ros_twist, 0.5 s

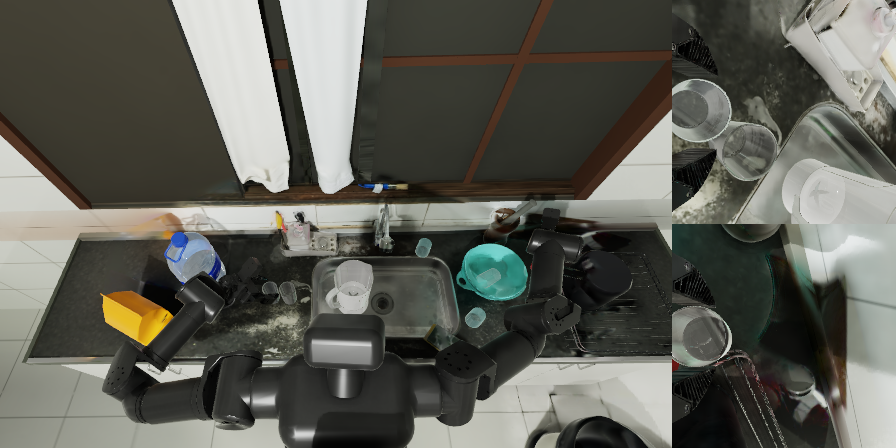R 515 -739 145, 35 -47 -81, -44 -85 31, 53. L 401 266 96, 35 -48 -81, -79 -61 2, 65. Camera -113 4 1321, 54 1 -84, -1 -100 -2

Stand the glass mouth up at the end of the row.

right_twist: {linear: {x: 0.000, y: 0.003, z: 0.025}, angular: {x: -0.02, y: 0.01, z: 0.00}}
right_gripper: {position: 0.007}
left_twist: {linear: {x: -0.001, y: -0.041, z: 0.108}, angular: {x: -0.13, y: -0.05, z: -0.04}}
left_gripper: {position: 0.066}
